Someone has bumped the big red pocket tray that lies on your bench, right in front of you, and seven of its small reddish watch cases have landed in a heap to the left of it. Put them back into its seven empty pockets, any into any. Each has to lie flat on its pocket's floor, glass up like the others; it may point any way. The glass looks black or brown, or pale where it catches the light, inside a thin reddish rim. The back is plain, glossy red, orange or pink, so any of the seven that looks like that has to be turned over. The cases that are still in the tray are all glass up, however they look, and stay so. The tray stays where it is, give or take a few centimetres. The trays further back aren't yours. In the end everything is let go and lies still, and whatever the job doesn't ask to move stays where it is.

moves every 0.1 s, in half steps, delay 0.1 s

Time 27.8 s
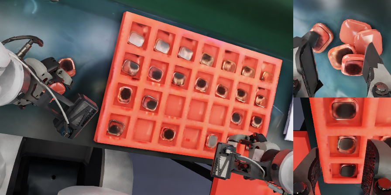C614 R622653204500600501523499597039e674569150 L518663243557581485440528426040e432554235

L463506510499506490500
L475506509501502496500
L490502503
L494502502
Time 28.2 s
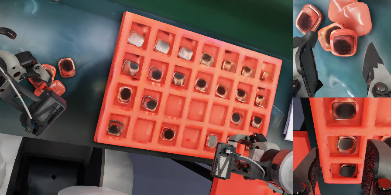C614 R622653204500600501523499597039e674569150 L515663244559579484439531427040e430555232

hold
hold
L501514504501500502495
L504526507501502502495
L503518503
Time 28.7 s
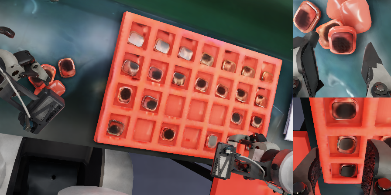C614 R622653204500600501523499597039e674569150 L515666245558580484438531428036e430555233

L505516503
L507520502501500502500
L506520500
L504510501
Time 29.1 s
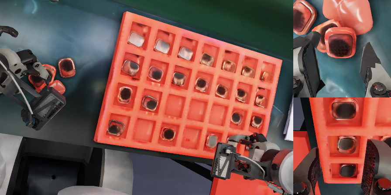C614 R622653204500600501523499597039e674569150 L516669245557580483438530428035e433557236

L505508503
L509508502
L508510500
L508508500
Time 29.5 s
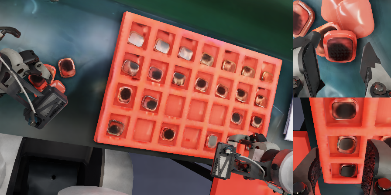C614 R622653204500600501523499597039e674569150 L517671245557580483437530428035e434559237

L506508500
L506508500
L504506501
hold
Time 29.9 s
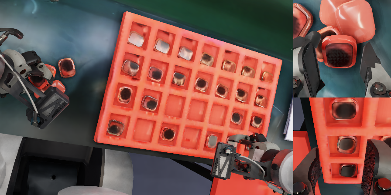C614 R622653204500600501523499597039e674569150 L517673245557580483437530428035e435559238

hold
hold
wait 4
R510500506 L500498500501500502481
R518498512 L500498500501500502481
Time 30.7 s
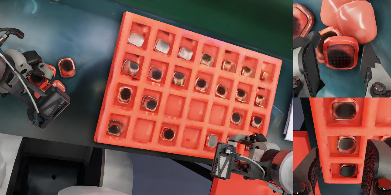C614 R622653204500600501522499597039e675569150 L517673245557581484437530428030e436560238

R525496516 L502498499500500500487
R525496516 L500498500500500500487
R525496516 L498492501500500500487
R525496516 L497486503
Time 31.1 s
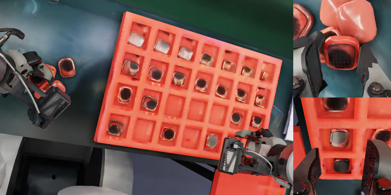C614 R626653207500600501522499597039e675567150 L518672245557581484437530428030e435559237

R525496516 L494468502
R525496516 L494454500501498502490
R524496514 L529454486501488512490
R524496514 L565460470502480522490
